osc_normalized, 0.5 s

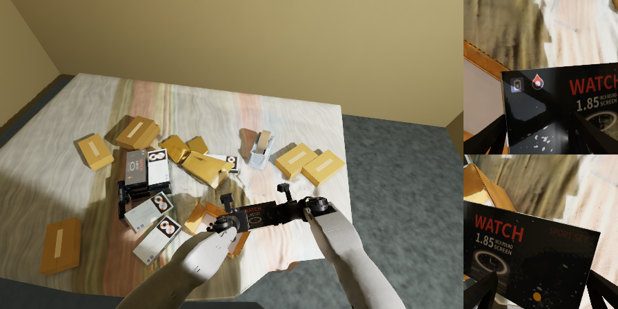R 520 -103 189, 27 57 -78, 44 -79 -42, 79. L 495 39 189, 51 -21 -83, 8 -95 29, 57. Base. Camera 159 58 1045, 60 0 -80, 0 -100 0

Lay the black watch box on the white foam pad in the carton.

[-0.003, -0.003, -0.003, 0.000, 0.000, 0.000, -0.73, 0.000, 0.000, 0.000, 0.000, 0.000, 0.000, -0.25, 0.028, 0.152, -0.080]
